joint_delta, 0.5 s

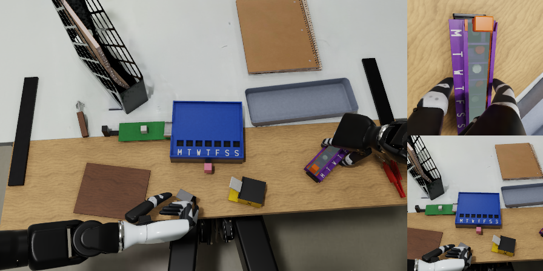R joints -83 -51 125 19 -8 -9 -7, 483 -268 13, 11 13 -99, 70 70 17, 50, tips 10 35 210, 15 98 204, -3 54 137, -25 64 135, -47 75 135. L joints -50 55 -91 -22 138 8 6, 348 93 57, 72 -39 -57, -47 -88 0, 58, tips 5 35 183, 15 143 185, 25 88 133, 47 95 126, 69 106 120. Camera 119 51 891, 42 0 -91, -1 -100 0

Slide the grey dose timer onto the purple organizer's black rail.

R500500500500500500500485t500500500i500501500 L513479500544511518511507t500501501i500499500r500500500
